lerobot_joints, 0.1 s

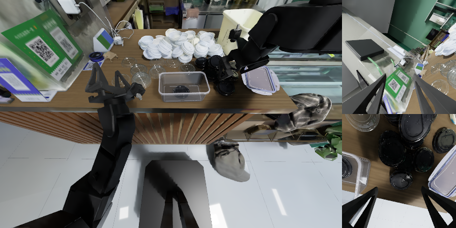R joints -100 48 105 -116 -99 -48 67, 545 -213 86, 24 2 -97, 32 -95 6, 98. L joints -5 -14 -17 130 -69 9 -35, 471 214 157, 85 23 46, 52 -38 -77, 60. Torso joints 15. Base. Camera 219 27 338, 50 1 -87, 0 -100 -1
{"right_j1.pos": -100.4, "right_j2.pos": 48.0, "right_j3.pos": 104.8, "right_j4.pos": -116.1, "right_j5.pos": -98.7, "right_j6.pos": -48.3, "right_j7.pos": 66.5, "right_grip.pos": 98, "left_j1.pos": -4.6, "left_j2.pos": -14.5, "left_j3.pos": -16.8, "left_j4.pos": 129.9, "left_j5.pos": -68.7, "left_j6.pos": 9.2, "left_j7.pos": -34.6, "left_grip.pos": 60, "t1.pos": 15.3, "forward.pos": 0.0, "left.pos": 0.0, "turn_left.pos": 0.0}

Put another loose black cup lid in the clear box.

{"right_j1.pos": -99.2, "right_j2.pos": 48.4, "right_j3.pos": 105.3, "right_j4.pos": -116.1, "right_j5.pos": -98.3, "right_j6.pos": -47.9, "right_j7.pos": 65.6, "right_grip.pos": 99, "left_j1.pos": -4.6, "left_j2.pos": -14.5, "left_j3.pos": -16.8, "left_j4.pos": 129.9, "left_j5.pos": -68.7, "left_j6.pos": 9.2, "left_j7.pos": -34.6, "left_grip.pos": 60, "t1.pos": 15.3, "forward.pos": 0.0, "left.pos": 0.0, "turn_left.pos": 0.0}
